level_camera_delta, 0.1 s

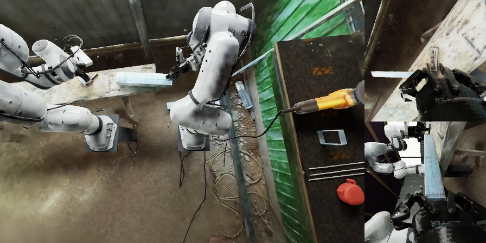R -88 910 394, -79 0 -61, 0 100 -1, 63. L -606 919 399, -1 100 0, 72 0 -69, 37. Camera 936, 1 99 13, 100 -1 0

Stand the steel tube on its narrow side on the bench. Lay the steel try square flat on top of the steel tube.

R503501502500501500459 L500499500500500500463
